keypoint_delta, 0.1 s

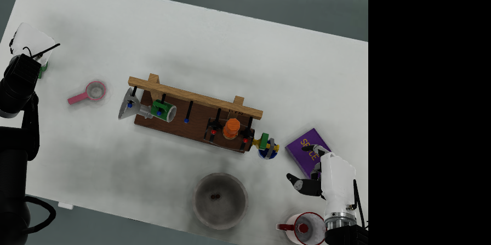R 235 893 132, -75 46 47, 50 -6 86, 57, tips -57 125 165, -63 199 180, -59 123 127, -78 125 114, -99 131 105. L -342 941 383, -26 97 0, 20 6 98, 56, tips 5 108 197, 3 196 199, 20 129 150, 41 136 144, 62 141 138. Camera 1002, 0 97 24, 100 0 0

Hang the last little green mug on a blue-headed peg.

R500500500497500495503499506i500499500 L497499513504502504506501490t500501500i500500500
